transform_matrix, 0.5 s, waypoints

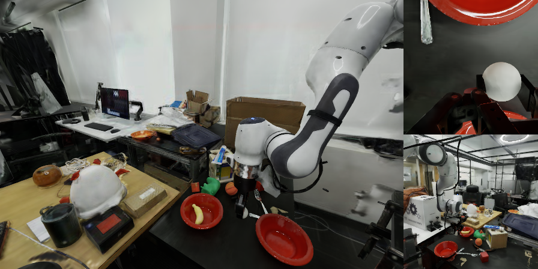R 533 136 103, -3 2 -100, -39 92 3, 39. Camera 331 521 563, 69 -63 -36, -67 -74 1
matrix: -0.921 -0.388 -0.025 0.533 -0.388 0.921 0.019 0.136 0.016 0.027 -1.000 0.103; gripper: 0.039

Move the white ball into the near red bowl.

matrix: -0.993 0.119 -0.004 0.403 0.119 0.993 0.004 0.087 0.004 0.004 -1.000 0.103
